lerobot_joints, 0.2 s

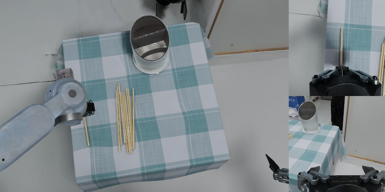R joints -112 76 73 135 19 -32 -37, 299 -346 156, 79 18 -59, 24 -97 3, 103. L joints -17 -48 71 -88 -145 30 -59, 510 186 19, 14 0 -99, 5 -100 1, 4. Camera 178 47 1129, 31 -5 -95, -16 -99 0
{"right_j1.pos": -112.5, "right_j2.pos": 75.8, "right_j3.pos": 72.6, "right_j4.pos": 135.2, "right_j5.pos": 18.8, "right_j6.pos": -32.3, "right_j7.pos": -36.8, "right_grip.pos": 100, "left_j1.pos": -17.0, "left_j2.pos": -48.0, "left_j3.pos": 70.8, "left_j4.pos": -88.2, "left_j5.pos": -145.3, "left_j6.pos": 30.5, "left_j7.pos": -59.4, "left_grip.pos": 4}

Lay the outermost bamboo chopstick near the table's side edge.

{"right_j1.pos": -112.5, "right_j2.pos": 75.8, "right_j3.pos": 72.6, "right_j4.pos": 135.2, "right_j5.pos": 18.8, "right_j6.pos": -32.3, "right_j7.pos": -36.8, "right_grip.pos": 100, "left_j1.pos": -17.9, "left_j2.pos": -48.0, "left_j3.pos": 72.2, "left_j4.pos": -87.8, "left_j5.pos": -145.9, "left_j6.pos": 29.5, "left_j7.pos": -59.4, "left_grip.pos": 0}
